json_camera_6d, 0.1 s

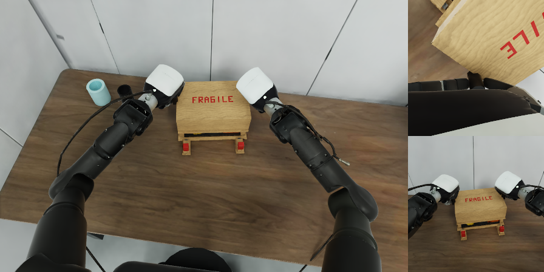R 149 -127 882, 5 17 98, -75 -64 15, 20, tips -54 134 168, -51 171 165, -39 119 98, -57 126 97, -77 128 95. L -95 -122 877, 13 34 93, 67 -72 17, 19, tips 55 135 169, 51 175 162, 41 124 102, 57 127 101, 77 129 98. Camera 846, 0 -48 -88
{"right": {"position": [0.149, -0.127, 0.882], "rotation": [-0.660, 0.745, -0.093, -0.749, -0.644, 0.154], "gripper": 0.020, "thumb": [-0.054, 0.134, 0.168], "index": [-0.051, 0.171, 0.165], "middle": [-0.039, 0.119, 0.098], "ring": [-0.057, 0.126, 0.097], "little": [-0.077, 0.128, 0.095]}, "left": {"position": [-0.095, -0.122, 0.877], "rotation": [-0.730, -0.603, 0.323, 0.671, -0.721, 0.171], "gripper": 0.019, "thumb": [0.055, 0.135, 0.169], "index": [0.051, 0.175, 0.162], "middle": [0.041, 0.124, 0.102], "ring": [0.057, 0.127, 0.101], "little": [0.077, 0.129, 0.098]}}

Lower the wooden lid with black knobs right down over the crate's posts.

{"right": {"position": [0.150, -0.120, 0.895], "rotation": [-0.662, 0.745, -0.081, -0.747, -0.649, 0.140], "gripper": 0.000, "thumb": [-0.054, 0.134, 0.169], "index": [-0.051, 0.171, 0.164], "middle": [-0.039, 0.119, 0.098], "ring": [-0.057, 0.126, 0.097], "little": [-0.077, 0.128, 0.095]}, "left": {"position": [-0.095, -0.116, 0.891], "rotation": [-0.729, -0.608, 0.315, 0.673, -0.722, 0.162], "gripper": 0.000, "thumb": [0.055, 0.135, 0.169], "index": [0.051, 0.174, 0.162], "middle": [0.041, 0.124, 0.102], "ring": [0.057, 0.127, 0.100], "little": [0.077, 0.129, 0.098]}}
